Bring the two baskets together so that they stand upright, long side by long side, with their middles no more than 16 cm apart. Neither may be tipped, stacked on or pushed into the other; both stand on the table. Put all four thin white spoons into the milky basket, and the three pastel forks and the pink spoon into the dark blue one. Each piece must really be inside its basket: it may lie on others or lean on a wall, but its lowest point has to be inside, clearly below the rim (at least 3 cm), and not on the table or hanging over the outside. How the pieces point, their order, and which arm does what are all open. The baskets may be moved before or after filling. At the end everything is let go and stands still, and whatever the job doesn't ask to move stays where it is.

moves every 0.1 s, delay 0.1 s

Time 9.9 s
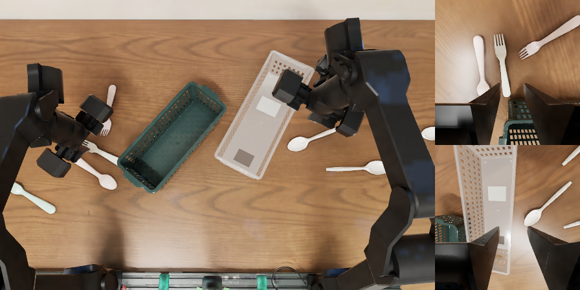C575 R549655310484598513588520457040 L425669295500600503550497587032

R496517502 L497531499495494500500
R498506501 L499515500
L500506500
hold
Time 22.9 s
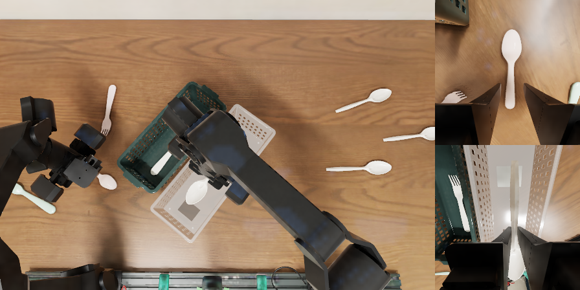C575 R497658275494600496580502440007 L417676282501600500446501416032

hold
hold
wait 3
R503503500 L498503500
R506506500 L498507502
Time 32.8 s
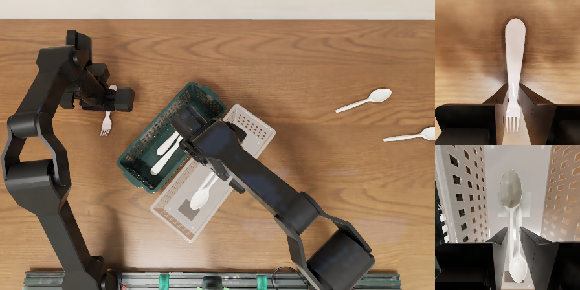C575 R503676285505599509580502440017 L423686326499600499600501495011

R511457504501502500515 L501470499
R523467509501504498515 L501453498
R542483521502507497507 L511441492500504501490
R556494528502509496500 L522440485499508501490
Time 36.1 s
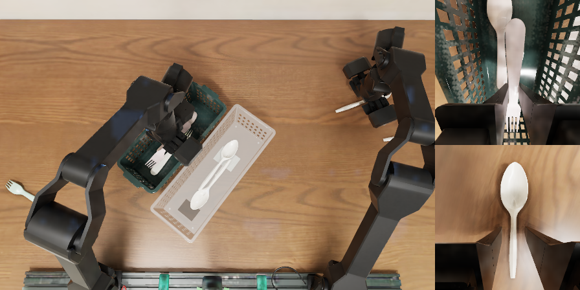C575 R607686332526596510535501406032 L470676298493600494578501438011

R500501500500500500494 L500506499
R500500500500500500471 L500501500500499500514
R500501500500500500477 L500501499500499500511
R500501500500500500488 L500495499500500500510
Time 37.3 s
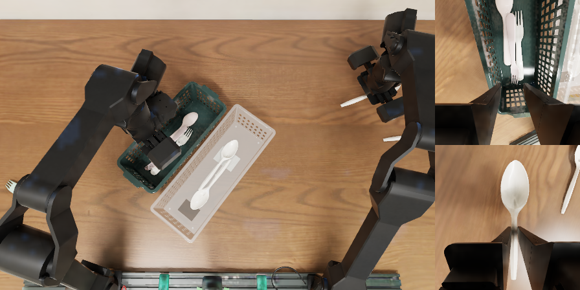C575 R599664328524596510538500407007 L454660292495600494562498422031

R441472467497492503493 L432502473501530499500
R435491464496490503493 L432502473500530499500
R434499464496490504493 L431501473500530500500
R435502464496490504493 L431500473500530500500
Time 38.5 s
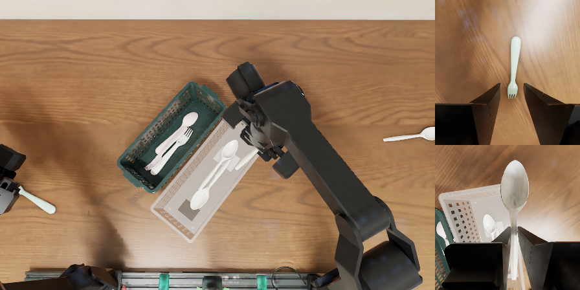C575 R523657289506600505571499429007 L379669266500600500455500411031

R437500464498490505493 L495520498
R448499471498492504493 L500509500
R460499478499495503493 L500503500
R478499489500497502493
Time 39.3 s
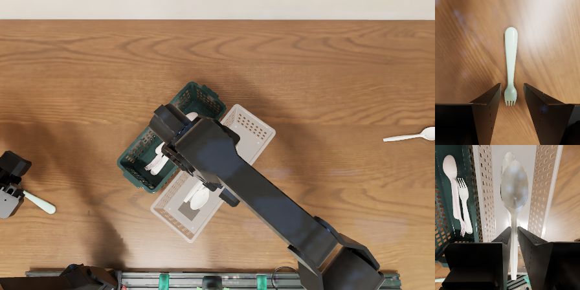C575 R496657275499600503580502440007 L377676266500600501452501412031

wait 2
R500503501 L501504500
R499505501 L501508499
R499518501 L500518499
R499529501 L499525500
R499540501 L500524500
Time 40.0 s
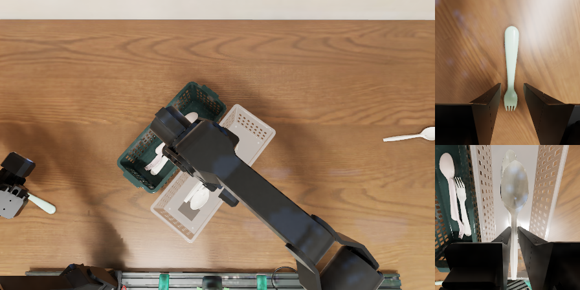C575 R496664275499600503580502440007 L377682266501600501453501412031

R498543501 L500517501
R499537500 L500509501
R499529501 L500505500
R499515501 L500502500500500500494
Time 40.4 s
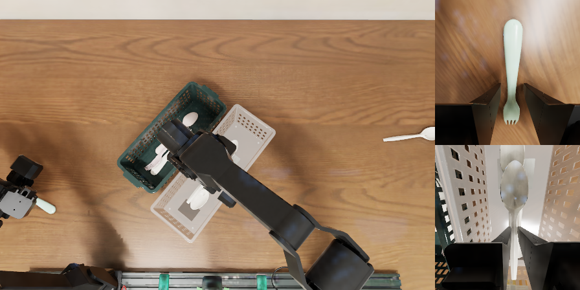C575 R495677275499600503580502440007 L377687266501600501453501412031

R500507501 L500501500500500500494
R500500500500500500514 L500500500500500500472
R501500499499501500511 L500500500500500500476
R500494500500501500510 L500500500500500500487
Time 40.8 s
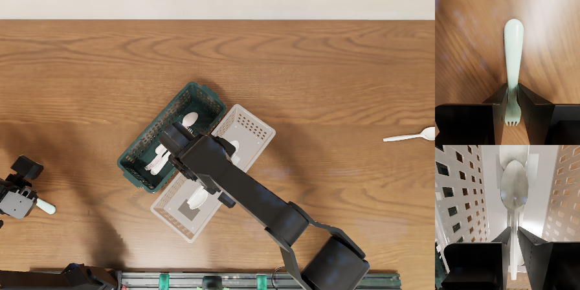C575 R495680275499600503580502440015 L377687266501600500453501412012

R499489500 L500501500500500500489
R501470500 L500495500500500500489
R502456499 L501491500500500500489
R514457503500502500515 L501471500
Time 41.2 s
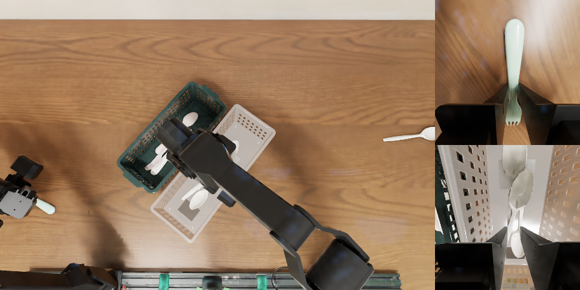C575 R495669275499600503580503440017 L377685266500600501453501412010

R526468506500504499515 L501454500
R546485512500507499506 L513442505500495500490
R560495515500509499500 L525442509500490499490
R570501517500511498500 L544458519502482499490
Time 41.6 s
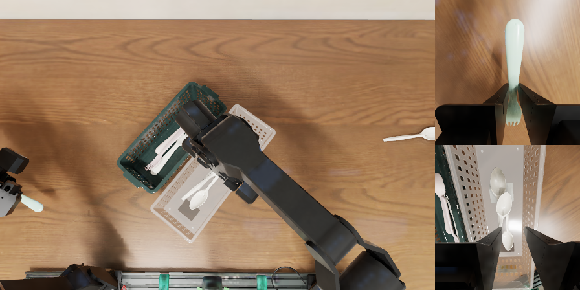C575 R512661279500600502574501432030 L382665268501600500458500409010

R572500518501512498500 L557475525502477498490
R572500518501512499500 L566492528502474497490
R572501518500512499500 L568497528502473497490
R572500518500511498500 L569500527501473497490
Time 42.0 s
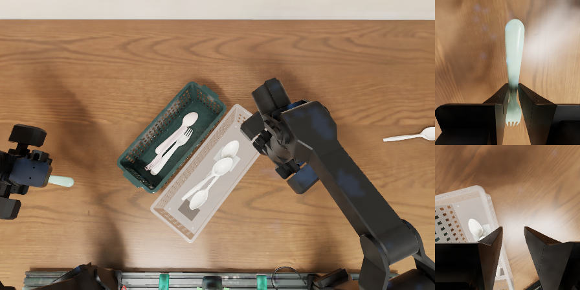C575 R542661286503600503561500421030 L407659277502600502491502400010

R572499518501511498500 L568499530502472497490
R572499518501511498500 L568499529501472497490
R572499518501511499500 L568499530501472496490
R572499518501511499500 L568499530501473496490
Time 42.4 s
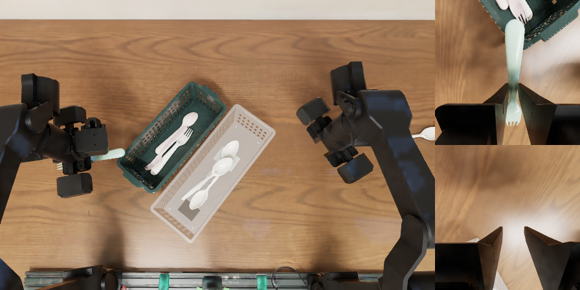C575 R571661292505600503548500412030 L435659288503600504530503405010

R572499518501512498500 L567499529501473496490
R572499518501512498500 L568498530500473496490
R572498518501511499500 L568498530500473496490
R572498518501511499500 L559498526500476497490
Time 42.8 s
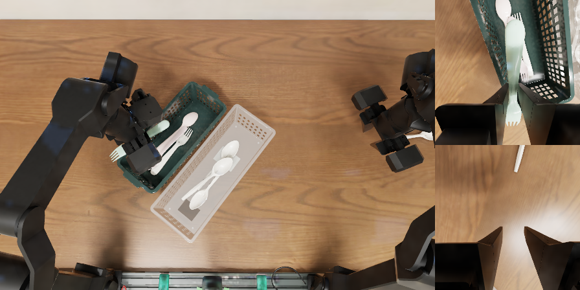C575 R597661298508600503535500406030 L459658297504600505560502420010

R571499518501511499500 L552498522500479497490
R568509517501511499500 L532499515500487498490
R565517517501510499500 L516500507500493499490
R547529512500507499500 L504500503
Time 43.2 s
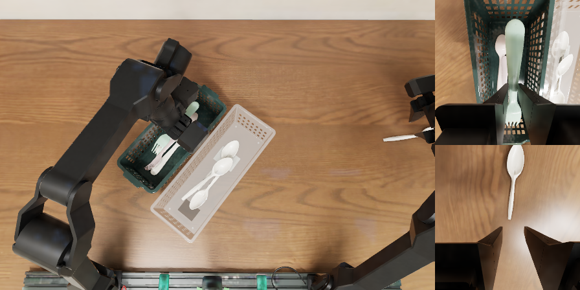C575 R629665305510599503518501402030 L477659304505600506578500437010

R530536508500505499500
R514528504
R505517501
R501505501
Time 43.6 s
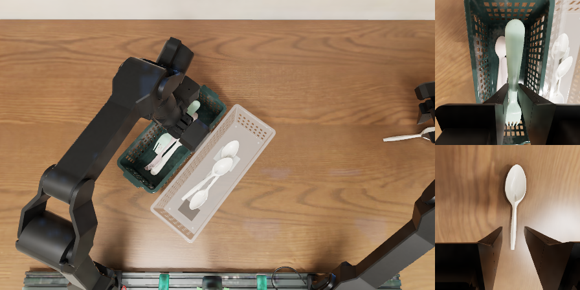C575 R636675306511599502514501401030 L477659304505600506578500437010

hold
hold
hold
hold
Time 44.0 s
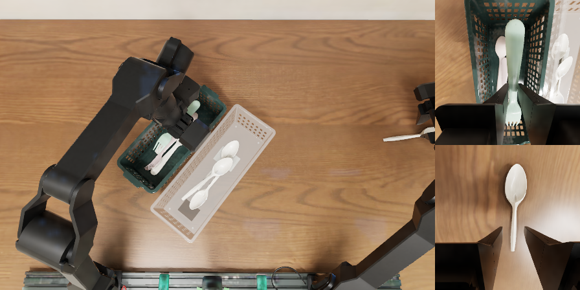C575 R636676306511599503514501401030 L477659304505600506578500437010

R502504499 L499503498
R505507498 L499506497
R506518498 L500518498
R507526498500501501500 L500528500
R504525499 L501537501
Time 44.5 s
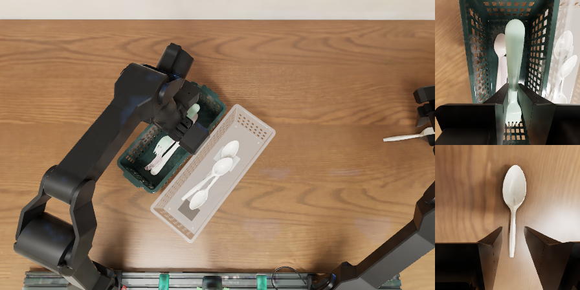C575 R639682306511599502514501401030 L477665304505600506578500437010

R502517500 L503540503
R501509501 L503531502
R500505500 L501521502
R500503500500500500495 L500509501
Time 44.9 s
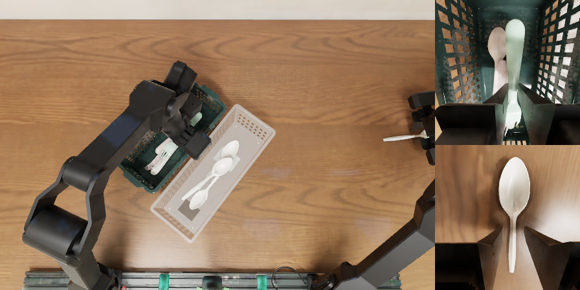C575 R639687305510599502513501401030 L477677304505600506578500437010

R500502500500500500495 L501504500
R499501501500500500471 L500501500500499500514
R499500500500500500478 L500500500500499500511
R499500500500500500489 L499496499500500500510
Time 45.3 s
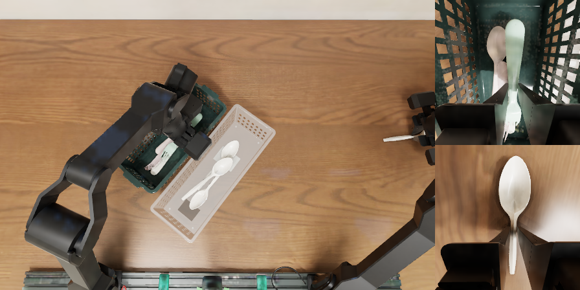C575 R639687305510599503513501401007 L477678304505600507578500438026

R500501499500500500493 L500490499500500500495
R499496500500500500493 L498470499500500500522
R499491500500500500493 L497453497501500500519
R498470500 L485441494502500499508
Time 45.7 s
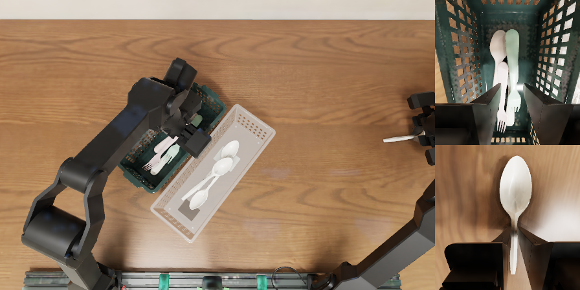C575 R639687305510599502513501401007 L477671304505600507578500438037

R496453499 L473438491503500498500
R483442496500498500493 L452453489505500496500
R471443493500496500493 L438470487507500495500
R451461489500492500493 L430489487507500495500
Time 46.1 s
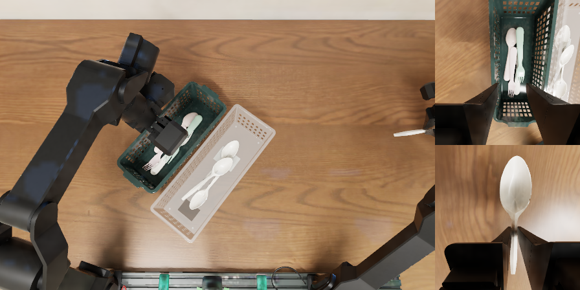C575 R634668304510599502515501401007 L463650301509599512579500438039

R438478487500489500493 L429496487508500495500
R430494486500488500493 L430500487508501495500
R429500485500488500493 L431500487508500495500
R427502485500488500493 L448500490505500496500
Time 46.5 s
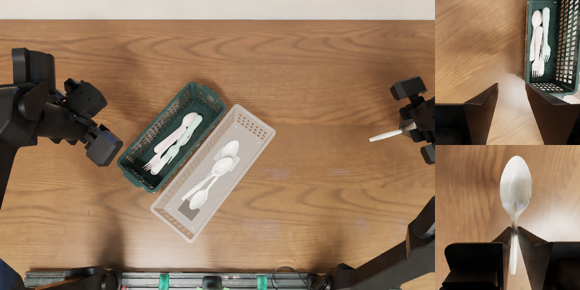C575 R609660300509600504530501405007 L434648297517596522579500438039

R428501485500488500493 L463499493504500497500
R428500485500488501493 L483499497
R428501485500487501493 L493500499
R428501485500488500493
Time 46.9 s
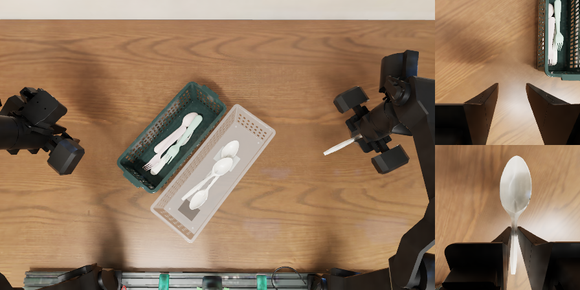C575 R576660295508600505548501412007 L421647295521594526578500438039

R428500485501488500493
R427500485501488500493
R428500484500488501493
R428500485500488500493
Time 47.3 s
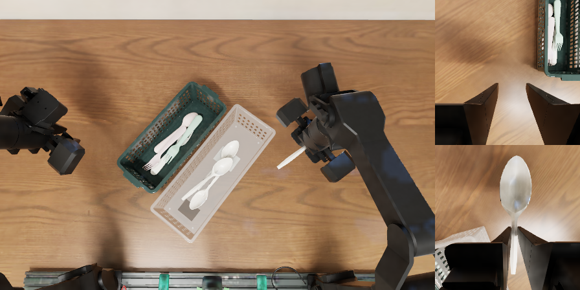C575 R546660290507600507563502422007 L421647295521594526579500438039

R428499486501488500493
R429499486501488500493
R429498485500488500493
R440498488500490500493
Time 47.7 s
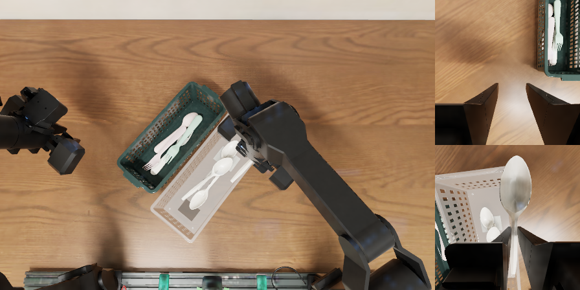C575 R521660285506599509574502433007 L421647295521594526579500438039

R452499490500492500493
R473500496500496500493
R488499498
R498499500
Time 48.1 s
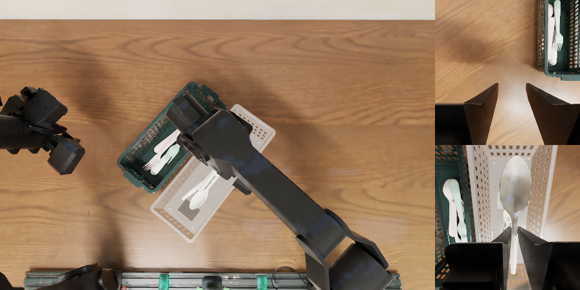C575 R504660282505599509580501440007 L421647295521594526579500438039

hold
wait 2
R500503498
R500505496
R500518495
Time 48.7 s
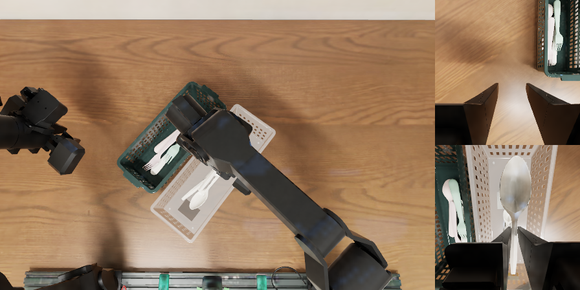C575 R504661281505599509580501440007 L421647295521594526579500438039

R501529496
R501538500
R501540503
R501530503
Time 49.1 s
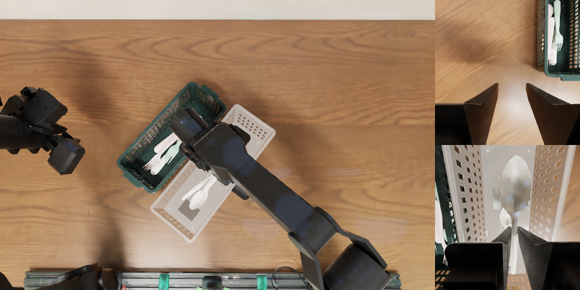C575 R504672281505599509580501440007 L421647295521594526579500438039

R501520502
R500510501
R500504500
R500500500501500501514
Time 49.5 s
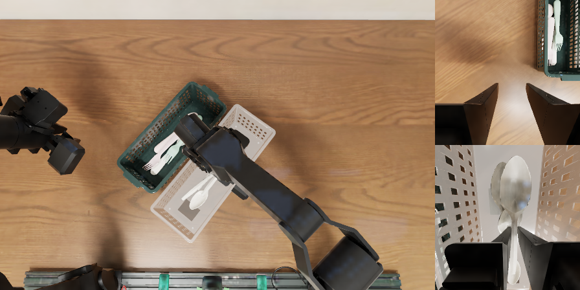C575 R505679281505599509579501439007 L421647295521594526579500438039

R500500500501500501511
R500495500500500500510
R500490500
R500471498500500500523
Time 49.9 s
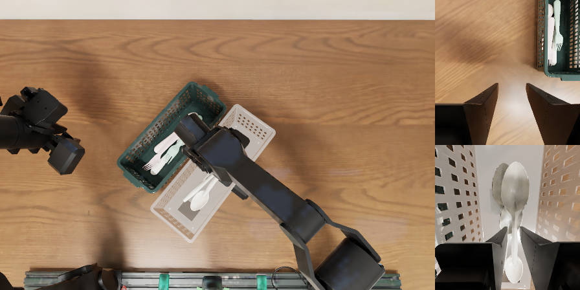C575 R505678281505599509579502439017 L421647295521594526579500438039

R501454497501500500523
R512440496503500500511
R525437493503500498500
R546451492505500496500
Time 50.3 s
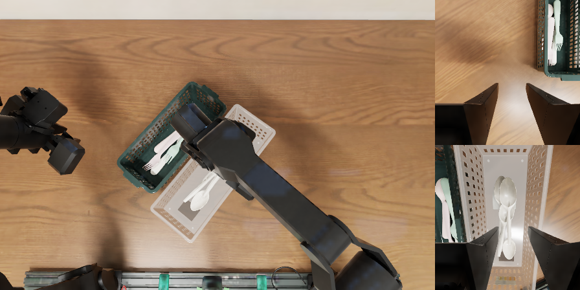C575 R509656280506599511579502439039 L421647295521594526579500438039

R562467491508500494500
R571487491509500493500
R574497491509500493500
R569502491508500493500
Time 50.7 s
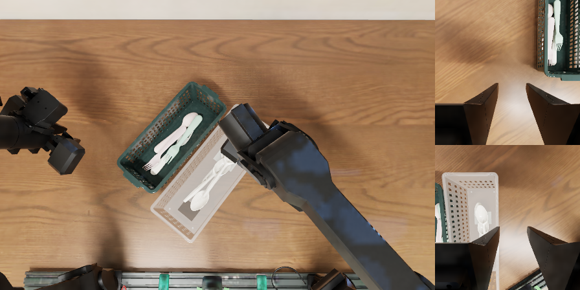C575 R532647275514597520580502440039 L421647295521594526579500438039

R564501493508500494500
R543501495505499496500
R526500497503500497500
R510501498
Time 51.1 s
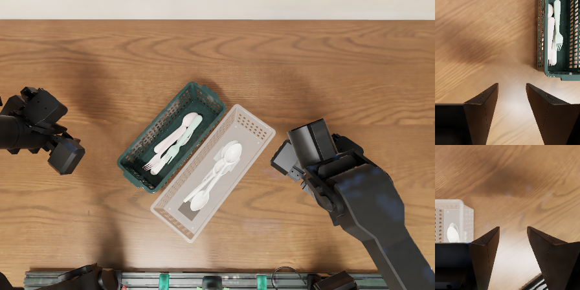C575 R554647272521594529580500440039 L421647295521594526579500438039

R504500499
hold
hold
hold
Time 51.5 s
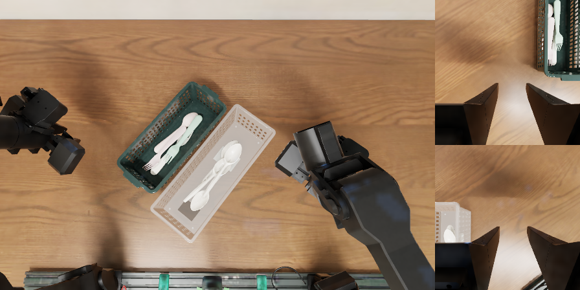C575 R555647272522593529580500440039 L421647295521594526579500438039

hold
hold
hold
hold
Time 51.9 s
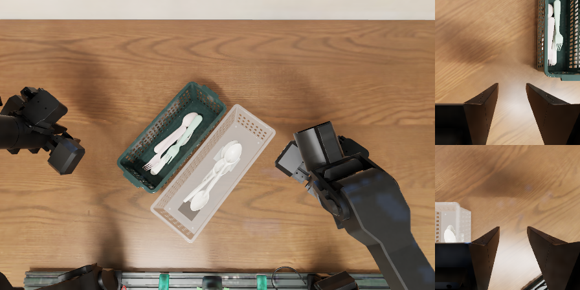C575 R555647272522593529580500440039 L421647295521594526579500438039

hold
hold
hold
hold
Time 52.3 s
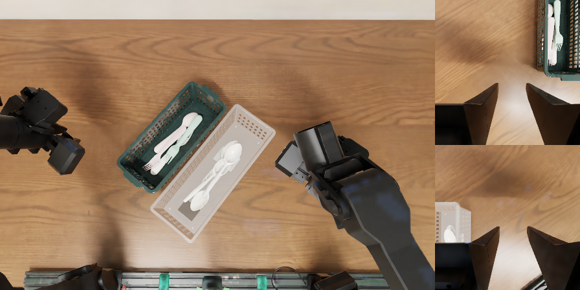C575 R555647272522593529580500440039 L421647295521594526579500438039

hold
hold
hold
hold
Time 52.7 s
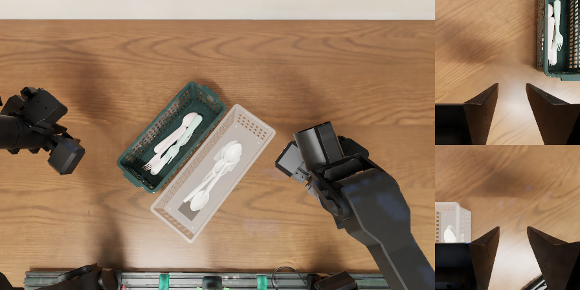C575 R555647272522593529580500440039 L421647295521594526579500438039

done
